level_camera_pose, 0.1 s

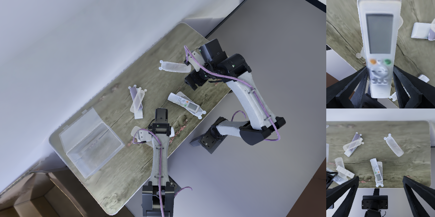R 139 679 345, -33 89 32, 69 -1 72, 90. L -34 881 99, -16 99 4, -19 -7 98, 50. Camera 990, 0 96 27, 100 0 0
R535670336467589532569499572090 L492720275484599504481493598050

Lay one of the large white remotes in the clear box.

R534670337468589531570501571069 L483717277485599501474495596038
